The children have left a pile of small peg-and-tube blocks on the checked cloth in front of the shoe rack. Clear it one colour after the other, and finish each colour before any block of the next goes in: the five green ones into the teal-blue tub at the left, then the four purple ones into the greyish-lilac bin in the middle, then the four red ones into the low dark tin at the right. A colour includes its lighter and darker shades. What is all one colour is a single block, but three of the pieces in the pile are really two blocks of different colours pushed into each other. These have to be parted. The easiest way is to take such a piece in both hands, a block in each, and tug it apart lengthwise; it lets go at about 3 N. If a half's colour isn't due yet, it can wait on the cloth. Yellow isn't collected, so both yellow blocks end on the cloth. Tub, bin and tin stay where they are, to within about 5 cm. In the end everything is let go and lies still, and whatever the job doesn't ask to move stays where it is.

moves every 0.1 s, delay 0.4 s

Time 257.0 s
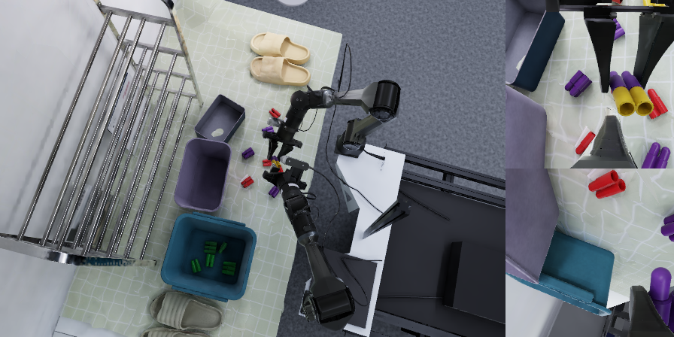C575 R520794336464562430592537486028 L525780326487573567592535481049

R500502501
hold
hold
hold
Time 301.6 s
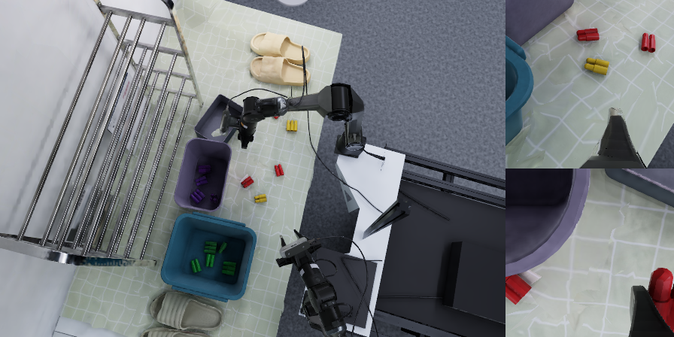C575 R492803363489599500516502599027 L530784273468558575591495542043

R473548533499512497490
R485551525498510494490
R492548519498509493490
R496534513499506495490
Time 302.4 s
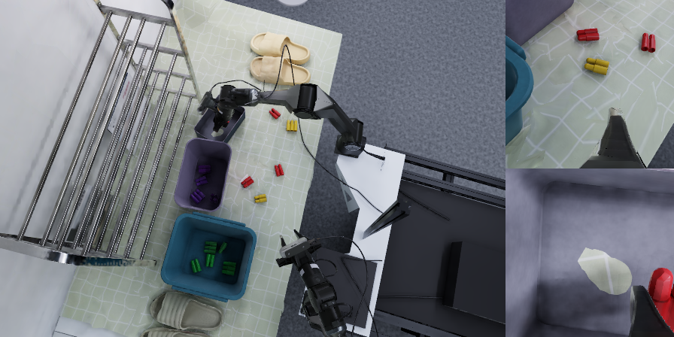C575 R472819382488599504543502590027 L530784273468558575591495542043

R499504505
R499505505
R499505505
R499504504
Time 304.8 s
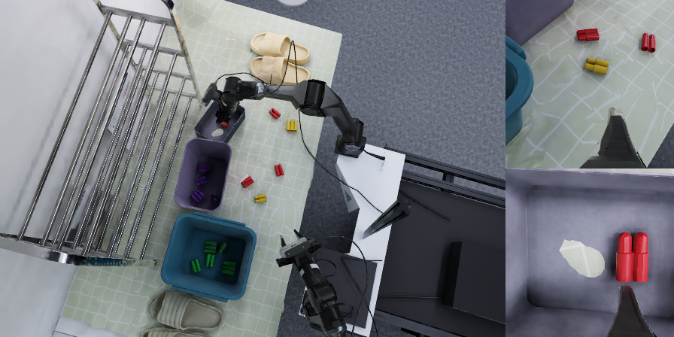C575 R479808386487599504548503588043 L530784273468558575591495542043

R567511509495510491500
R550508504497506492500
R527504500499502495500
R514501498499500497500
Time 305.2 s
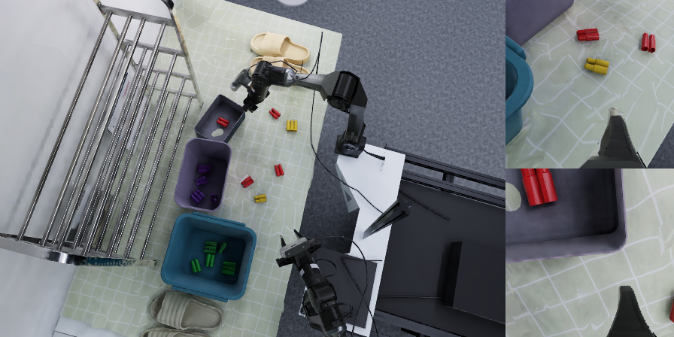C575 R510805394496600498566504575043 L530784273468558575591495542043

R508500498
R506499499
R506499498
R506499498
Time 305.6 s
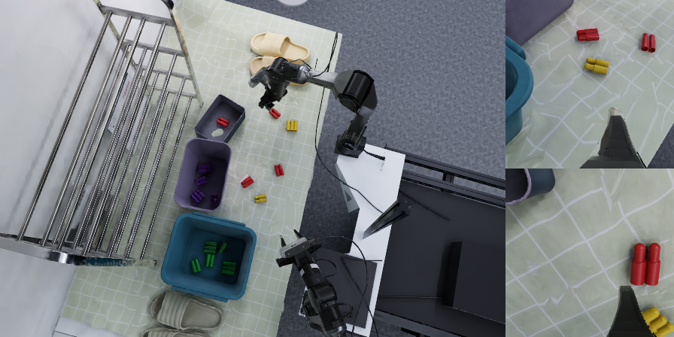C575 R521807395501600495570503571043 L530784273468558575591495542043

R505499498
R504500499
R503500499
hold
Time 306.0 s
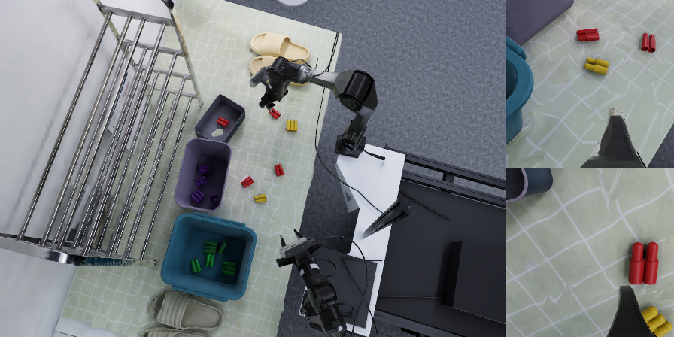C575 R521807395501600495570503571043 L530784273468558575591495542043

hold
hold
hold
R498509501501500498500
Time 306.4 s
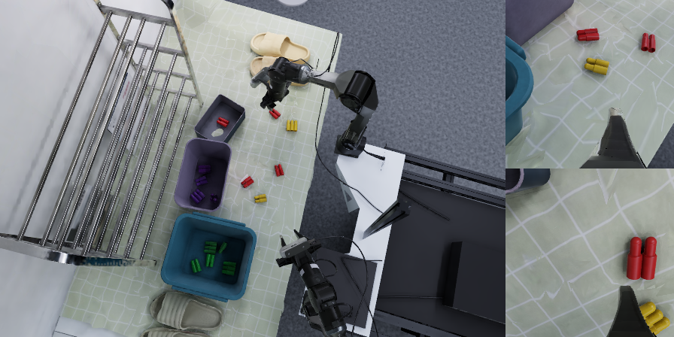C575 R522806395502600495570503571043 L530784273468558575591495542043

R496519502501500497500
R497534501500500495500
R497547500499500494500
R498548498499500495500
R498545498500500497500
R497532498
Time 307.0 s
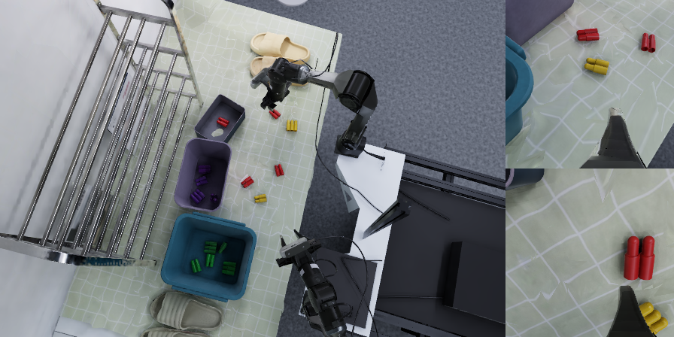C575 R523809395504600495570501571043 L530784273468558575591495542043

R497522499
R496512499
R496508499
R497505499501499500460
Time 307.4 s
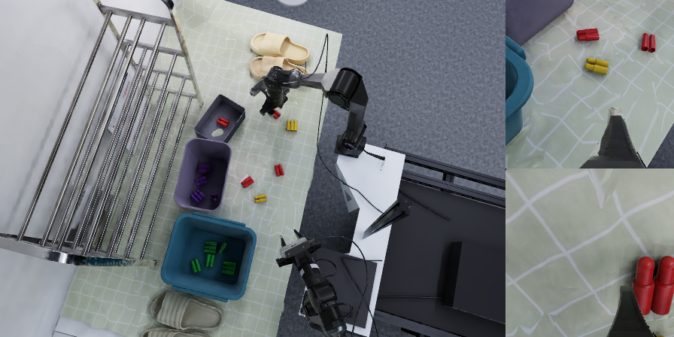C575 R524823395510599493570498571043 L530784273468558575591495542043

R497505499501499500460
R497505499501499500472
R497505499500500500473
R498496499500500501473
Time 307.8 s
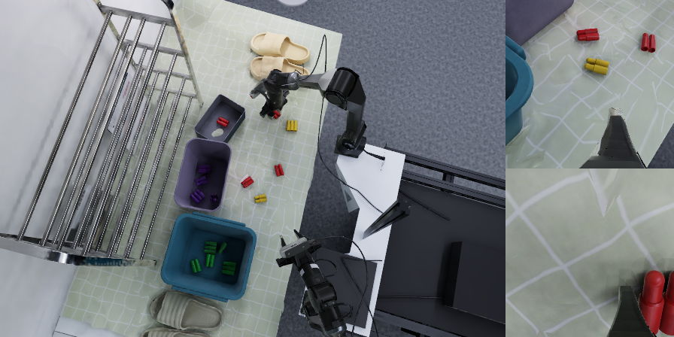C575 R524826395510599493570498571036 L530784273468558575591495542043

R499488499499501501490
R499472499500501502490
R497456500501501504490
R496453500502500506490
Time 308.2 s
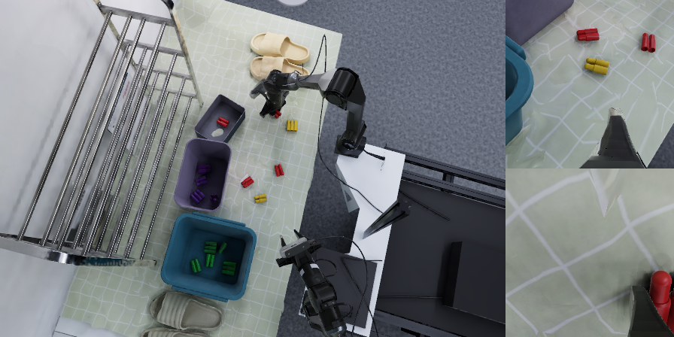C575 R524826395510599494570497572028 L530784273468558575591495542043

R497459500502500506490
R498474500501501504490
R498485500
R498491500
R497493500
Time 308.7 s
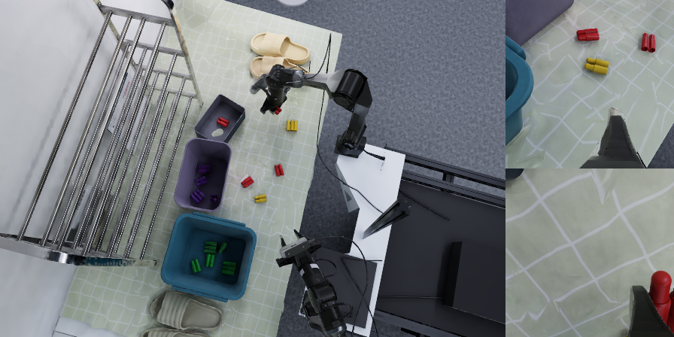C575 R524815395507600495570499572028 L530784273468558575591495542043

R497493500
R497494500
R499496500
R499498500
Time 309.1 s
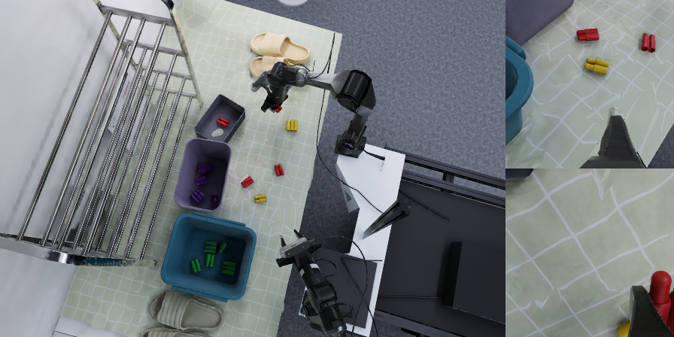C575 R524812394505600496570499572028 L530784273468558575591495542043

hold
hold
hold
hold
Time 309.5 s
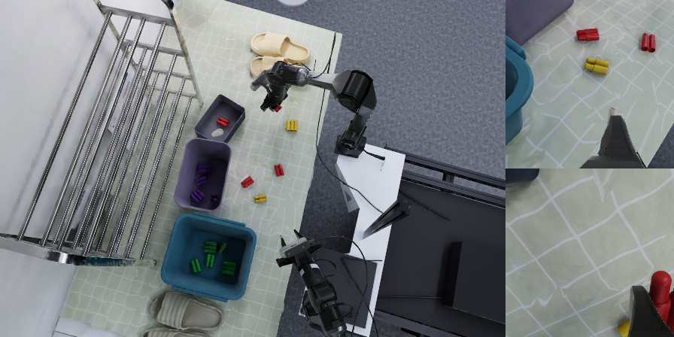C575 R523810395504600496570500572028 L530784273468558575591495542043

R491498499500500501490
R482496498501500503490
R461490494501501508490
R443488489501501511490
R426486482501502515490
R417486476501504517490
R413497472499505517490
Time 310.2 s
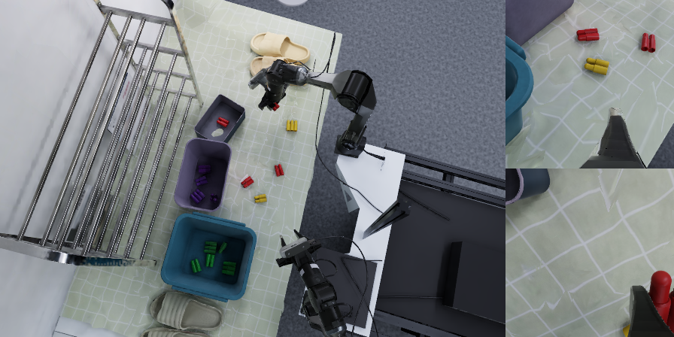C575 R519808395501600497571501571028 L530784273468558575591495542043

R413506470498506517490
R421523470497506514490
R429534470497506512490
R445538474497504509490
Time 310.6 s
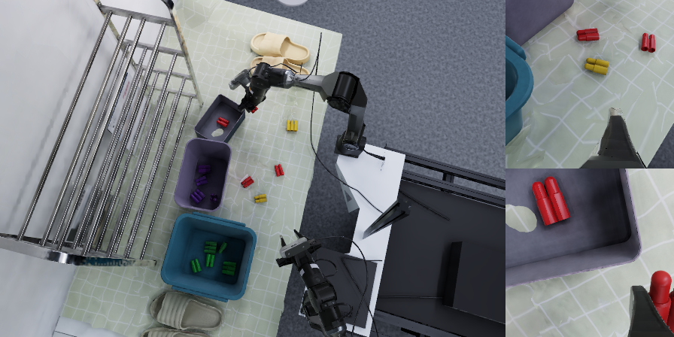C575 R497803389486599499572511569028 L530784273468558575591495542043

R458537478498502507490
R473527485499501505490
R482518490500500503490
R489509494
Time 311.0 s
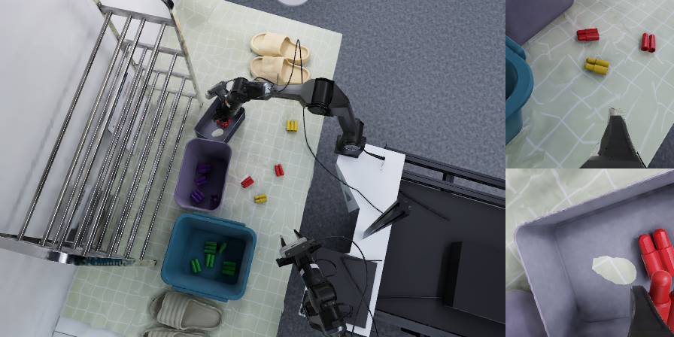C575 R472810380472596498574523563028 L530784273468558575591495542043

R492504496
R494502498
R495503498
R496503498
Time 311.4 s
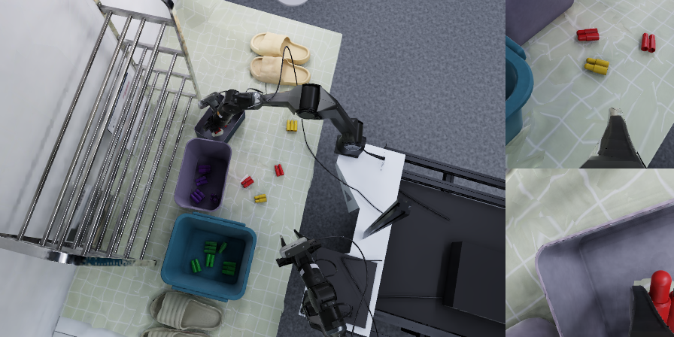C575 R465819376469595496574527561028 L530784273468558575591495542043

R496503498
R497502498
R498501499
hold
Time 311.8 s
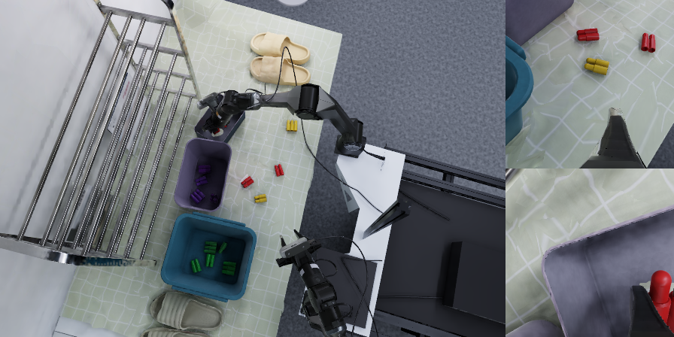C575 R464819375468595496574527561028 L530784273468558575591495542043

hold
hold
hold
R500500500500500500516
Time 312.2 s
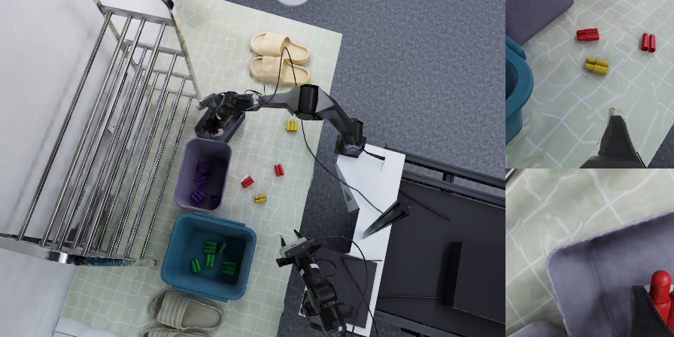C575 R463820375467594496574528561028 L530784273468558575591495542043

R500500500500500500516
R500500500500500500513
hold
R502492499
R504485499
R516467494498503499500
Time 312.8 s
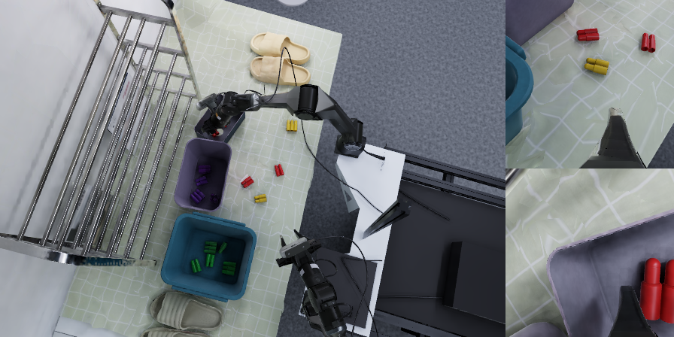C575 R463820375467594496574528561042 L530784273468558575591495542043

R528450489496506498500
R550449479494512495500
R569459472492517490500
R584482463491519484500
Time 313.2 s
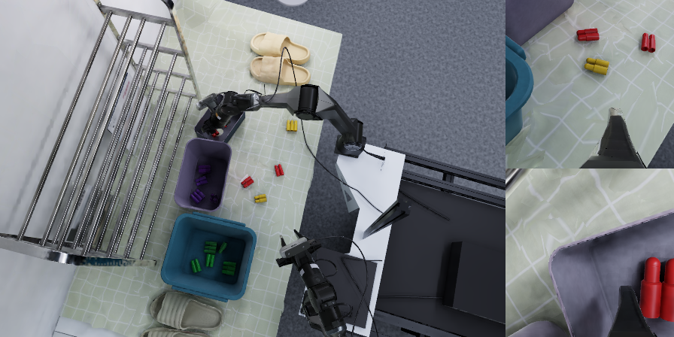C575 R464818375467594496574528561043 L530784273468558575591495542043

R590498458491520481500
R591510452493517480500
R590513448494515480500
R585515449495512481500
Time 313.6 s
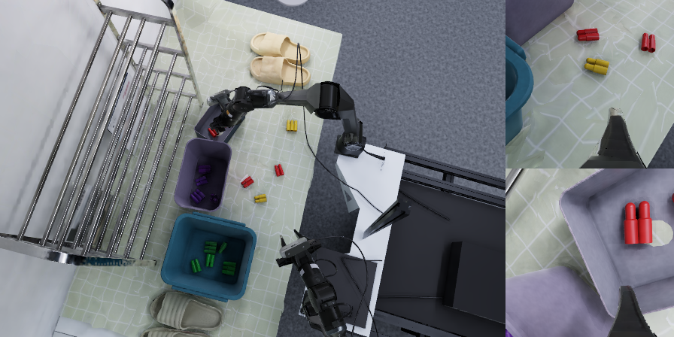C575 R477802367470595494582529550043 L530784273468558575591495542043

R581515452497509481500
R564514464498506484500
R549511475499504487500
R530507488500503491500
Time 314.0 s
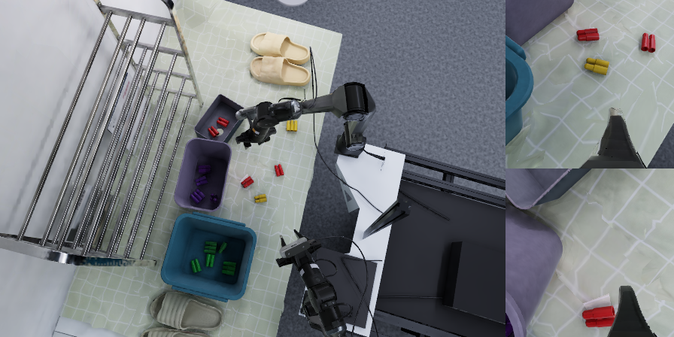C575 R505802351486599490593516532043 L530784273468558575591495542043

R519504495500502494500
R512502500500502496500
R510502501500501496500
R510502501500501496500
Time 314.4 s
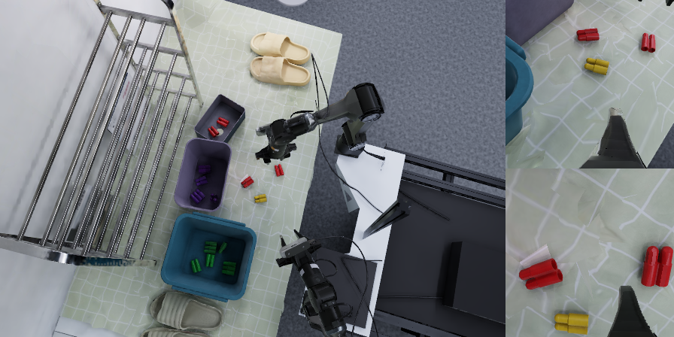C575 R523806338500599489596503527043 L530784273468558575591495542043

R510502501500501497500
R508501502500501497500
R505501501
R503500501
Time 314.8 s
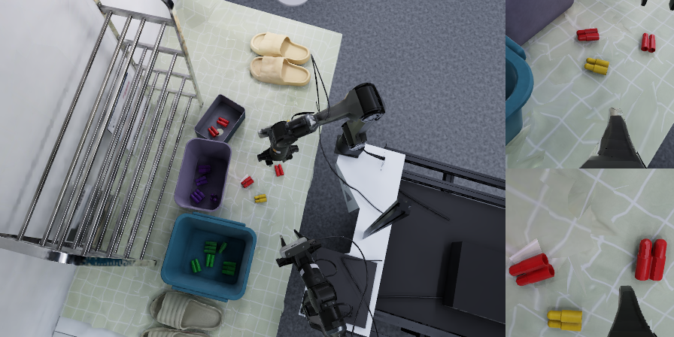C575 R524806338501599489596502527043 L530784273468558575591495542043

hold
hold
hold
hold
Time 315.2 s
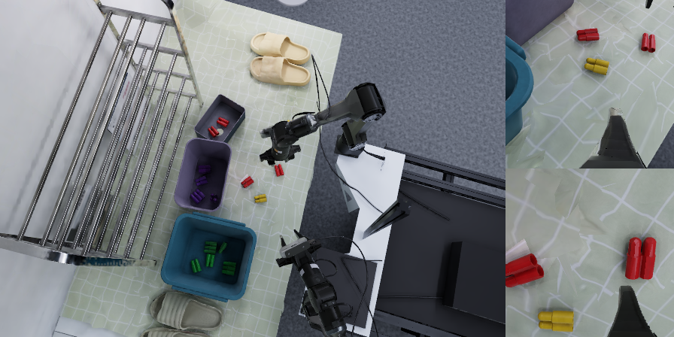C575 R526807338503599489596500527043 L530784273468558575591495542043

R498509499
R497518497
R497533495500501502500
R496546493
R497547492
R497544493
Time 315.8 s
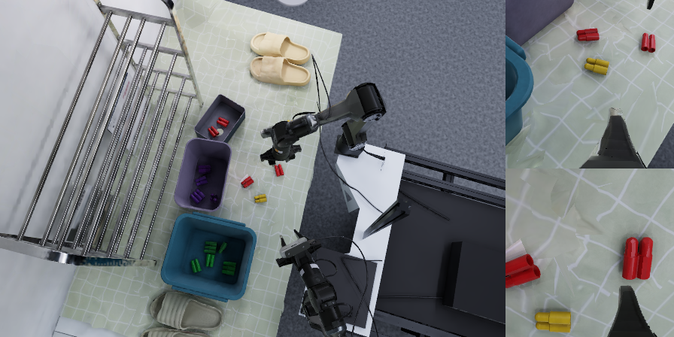C575 R527807338504599489596499527043 L530784273468558575591495542043

R496531494
R496521495499498502500
R496512497499498502500
R497507497
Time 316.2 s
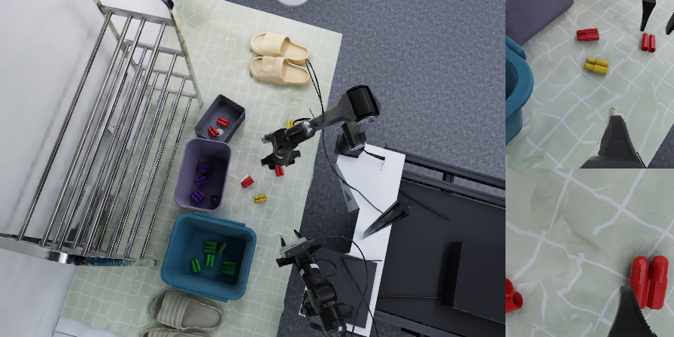C575 R527820337504599490597499525043 L530784273468558575591495542043

R498505498500498501460
R498503498500498501460
R498504499500498501472
R498504499500498501473
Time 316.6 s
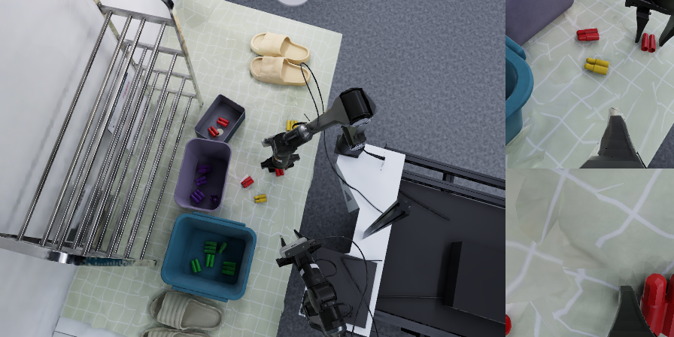C575 R527826336503599489597500525043 L530784273468558575591495542043

R499496499500500500473
R500488499500501500473
R500471499
R499455499
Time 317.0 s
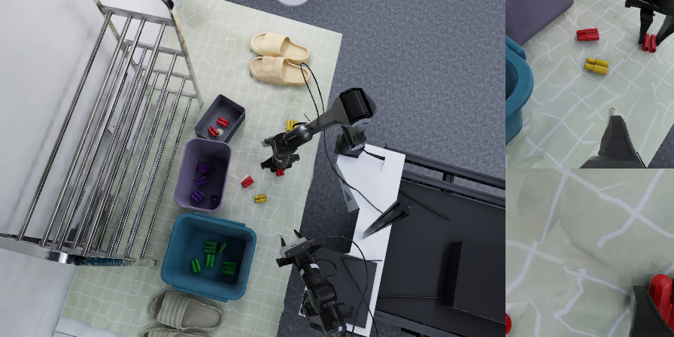C575 R527826336503599489597500526027 L530784273468558575591495542043

R498453500
R499458502
R500473503
R500484503
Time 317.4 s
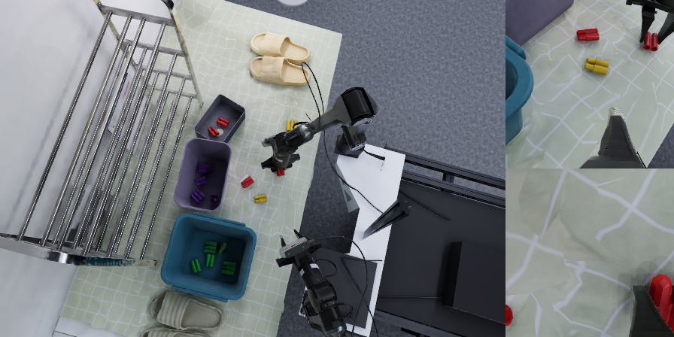C575 R527823336503599488597500526027 L530784273468558575591495542043

R499491503
R498492502
R498492502
R498492502
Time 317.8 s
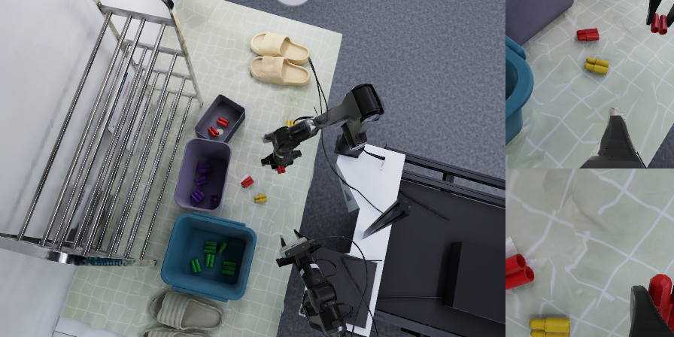C575 R527813335503599488597500526027 L530784273468558575591495542043

R498494502
R498496501
R499498501
hold
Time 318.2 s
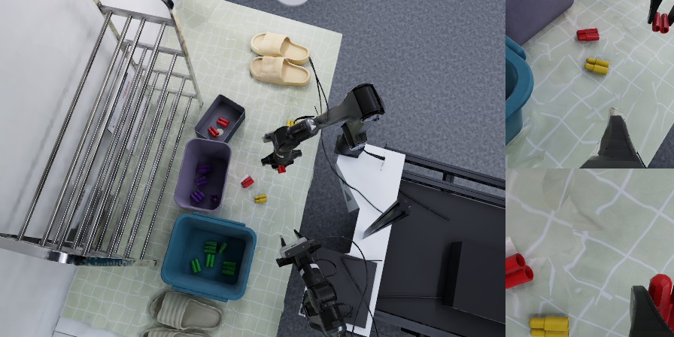C575 R527812336503599488597500526027 L530784273468558575591495542043

hold
hold
hold
R495499504501499501490
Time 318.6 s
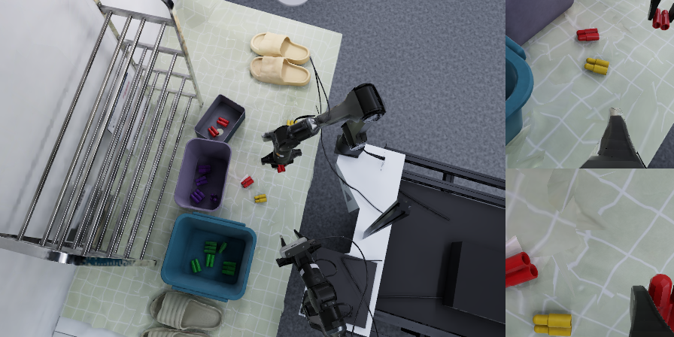C575 R527810336502599488597501526027 L530784273468558575591495542043

R490499509502497502490
R477497520505494504490
R467496530507491506490
R458496539510488507490
R454495544511486506490
R451494546512484506490
R451494546512483505490
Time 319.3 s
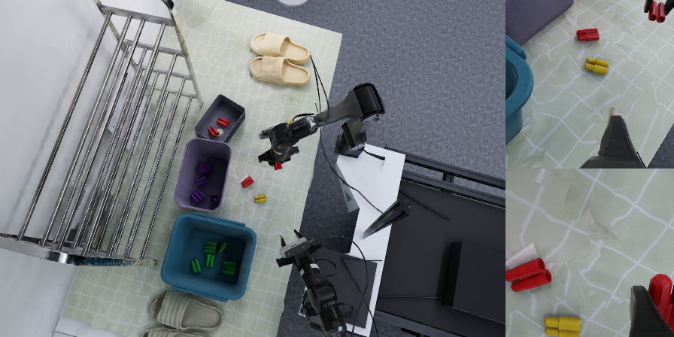C575 R522809339499600491596504528027 L530784273468558575591495542043

R451493546512481505490
R450491545512480505490
R451491545512479504490
R452492545512479504490
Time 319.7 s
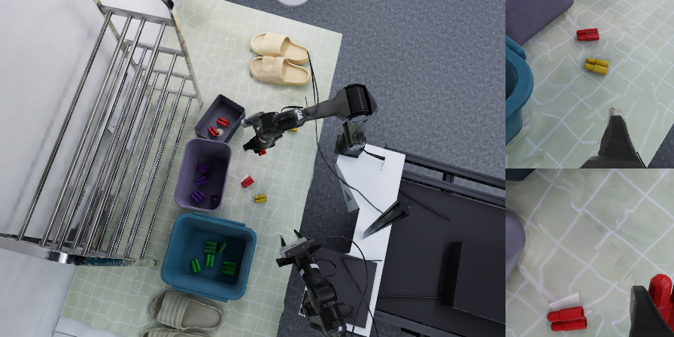C575 R506806353490600501590508542027 L530784273468558575591495542043

R457501547511479501490
R462509547510479499490
R472526542508482495490
R480539536505484491490
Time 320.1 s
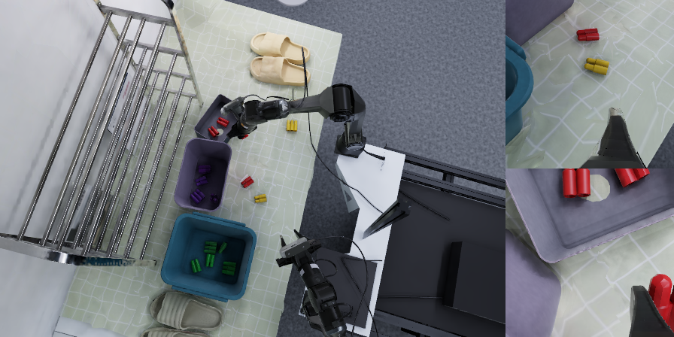C575 R490802367482598510579508561027 L530784273468558575591495542043

R489546524502488490490
R495546515500491490490
R499534506499495493490
R499523502498497496490
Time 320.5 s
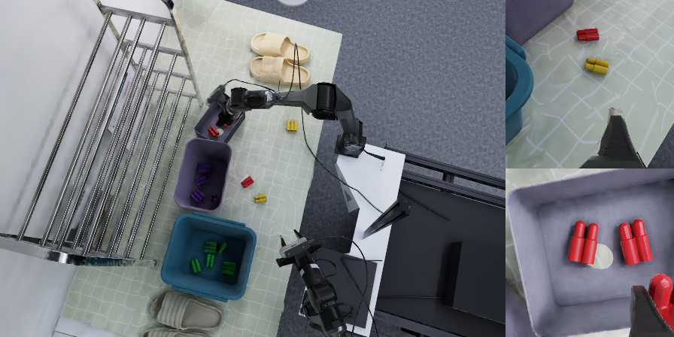C575 R478805381481597515564500576027 L530784273468558575591495542043

R499512500
R498506500
R497505500
R497504500
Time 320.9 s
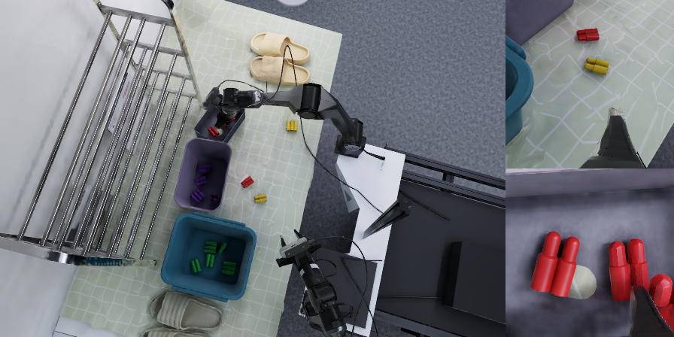C575 R477818386491598515557493582027 L530784273468558575591495542043

R497504501
R498503501
R498502500
R498501500
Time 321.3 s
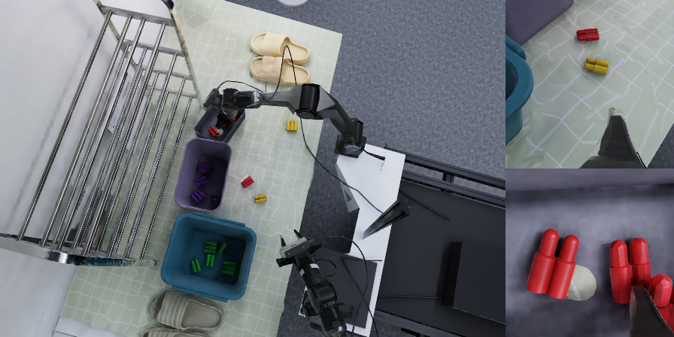C575 R477819386492599514556493582027 L530784273468558575591495542043

hold
hold
hold
hold
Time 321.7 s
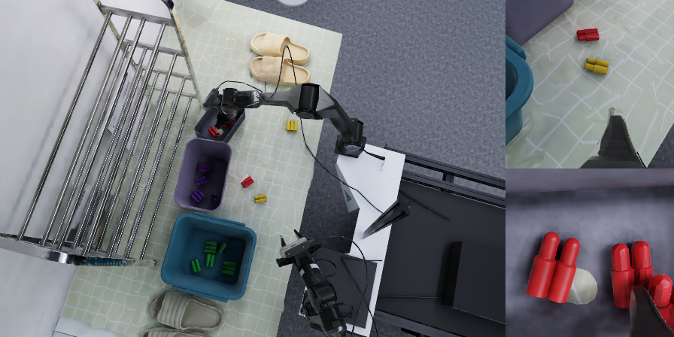C575 R477820386491599514556494583027 L530784273468558575591495542043

R500500500500500500517
R500500500500500500517
R500499500500500500514
hold
R500493499
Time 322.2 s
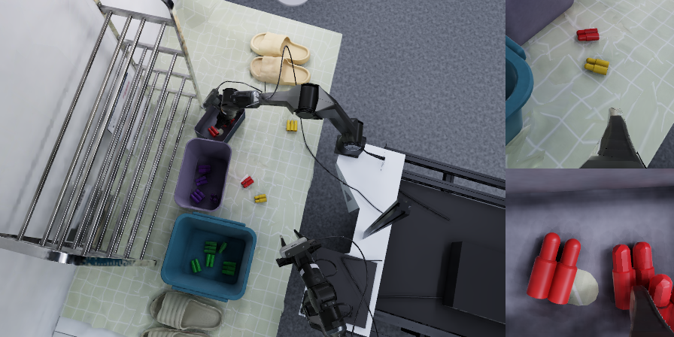C575 R477820386491599514556494583028 L530784273468558575591495542043

R501487498500499500500
R505474492502491500500
R509462485504484499500
R515456474508470498500
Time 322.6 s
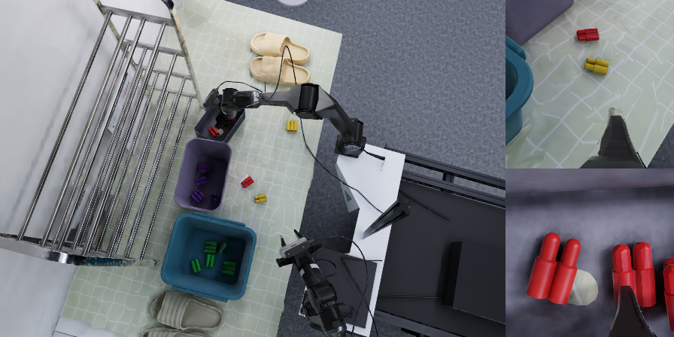C575 R477820386491599514556494583043 L530784273468558575591495542043

R521457464511459496500
R527469459513450493500
R532480458514446491500
R534491458514444489500
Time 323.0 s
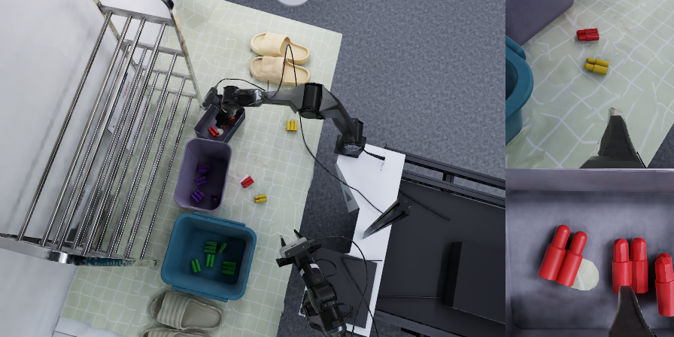C575 R477813385488598514547493588043 L530784273468558575591495542043

R533496458513443488500
R529499457513443489500
R527500456512442489500
R525501454512442490515
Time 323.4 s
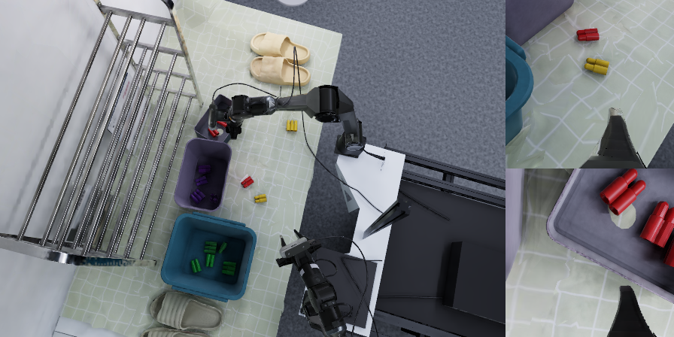C575 R484802372484597518495481598043 L530784273468558575591495542043

R522501453511442491515
R519502453511442492508
R517502452511442493500
R515505451512442494500
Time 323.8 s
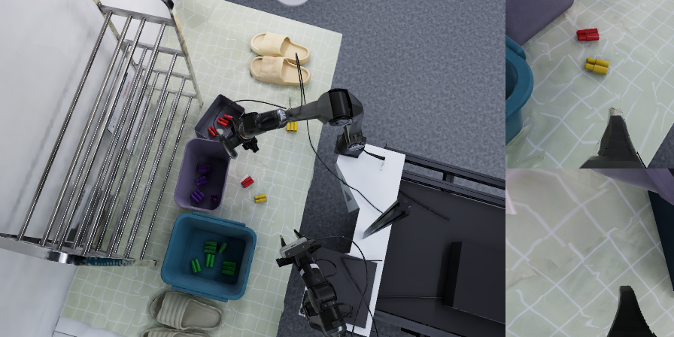C575 R492802357483597519436475572046 L530784273468558575591495542043

R513506449512442494500
R511510451512446495500
R510513454512450494500
R506512465509462496500
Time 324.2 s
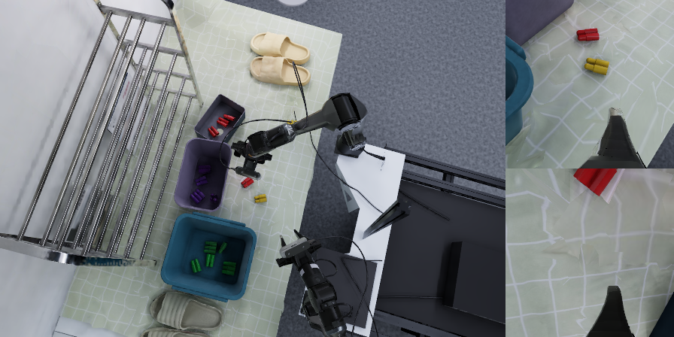C575 R497803341480597516404478516058 L530784273468558575591495542043

R504509474507472497500
R502505486504485499500
R500502493503492500500
R500501497502497500500
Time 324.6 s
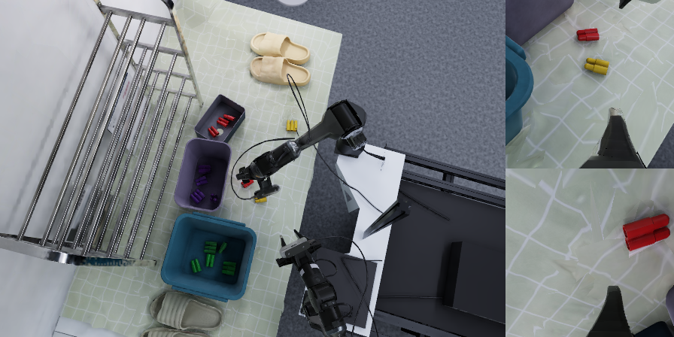C575 R501806325478596514411486457058 L530784273468558575591495542043

hold
hold
hold
hold
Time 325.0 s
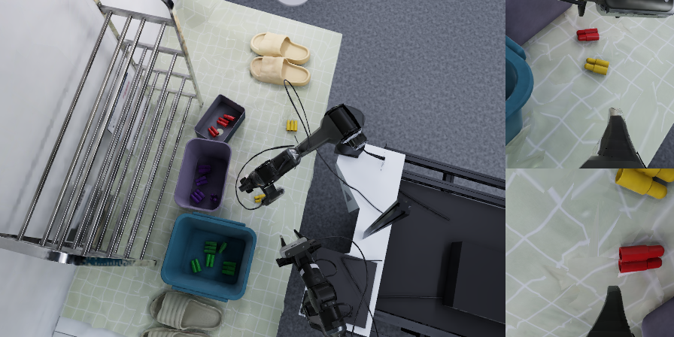C575 R501807320477596513419489442058 L530784273468558575591495542043

hold
hold
hold
hold
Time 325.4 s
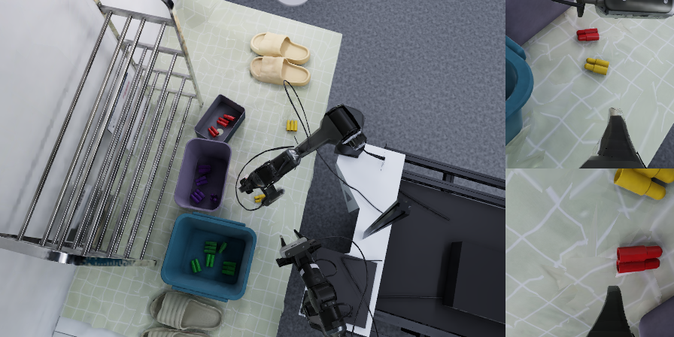C575 R501807320477596514420489441058 L530784273468558575591495542043

R499507503500501497500
R498514505501503494500
R493529506502502492500
R489540506503501490500
R491543509503500492500
R494541512503500494500
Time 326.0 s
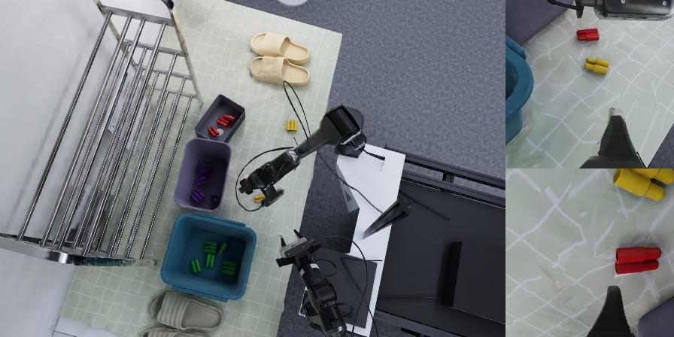C575 R501808320477596514420490441058 L530784273468558575591495542043

R497529510501501497500
R498521508500502499500
R500512507
R501507506
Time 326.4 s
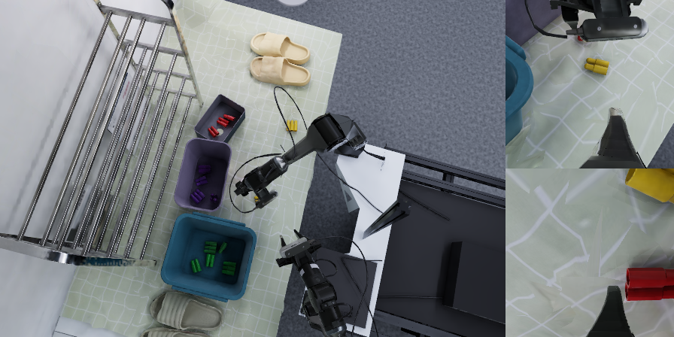C575 R498822322487597519419501441058 L530784273468558575591495542043

R501504505500502499460
R502504505500502499460
R502503505500501499460
R502503503500501499460
